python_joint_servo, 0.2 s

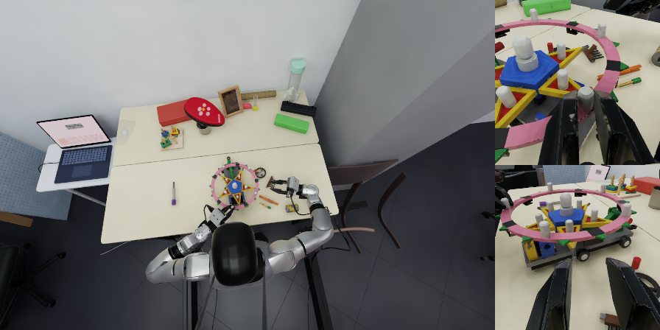R joints -41 -73 68 27 87 -35 73, 287 -164 121, 28 95 -13, 96 -29 0, 27. L joints -3 66 -33 -53 -45 15 8, 205 28 118, 63 -73 -26, -76 -65 0, 11. Camera 45 -41 994, 38 -2 -93, -9 -100 -2
right.servo_j([-0.715, -1.272, 1.188, 0.477, 1.512, -0.608, 1.268])
right.gripper.move(0.027)
left.servo_j([-0.056, 1.149, -0.570, -0.931, -0.791, 0.265, 0.148])
left.gripper.move(0.011)

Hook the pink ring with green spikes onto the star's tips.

right.gripper.move(0.026)
left.servo_j([-0.036, 1.127, -0.595, -0.895, -0.735, 0.235, 0.124])
left.gripper.move(0.000)
